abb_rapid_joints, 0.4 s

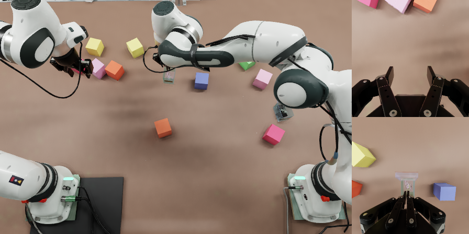R joints 35 56 24 -63 -23 115 66, 501 59 98, 1 -1 -100, -13 -99 0, 6. L joints -19 -22 -1 -148 0 126 -14, 380 391 241, 0 0 -100, -12 -99 0, 63. Camera -95 17 1036, 35 1 -94, 0 -100 -1
T_ROB_R: MoveAbsJ [34.6,55.8,24.4,-62.8,-22.5,115.0,66.1], vmax, fine, tool0;
T_ROB_R: g_MoveTo 6.3;
T_ROB_L: MoveAbsJ [-19.3,-22.1,-1.3,-148.5,0.2,126.5,-14.0], vmax, fine, tool0;
T_ROB_L: g_MoveTo 62.7;

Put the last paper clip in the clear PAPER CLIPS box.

T_ROB_R: MoveAbsJ [34.4,55.5,24.4,-63.5,-22.4,115.1,66.3], vmax, fine, tool0;
T_ROB_R: g_MoveTo 0.0;
T_ROB_L: g_MoveTo 62.1;
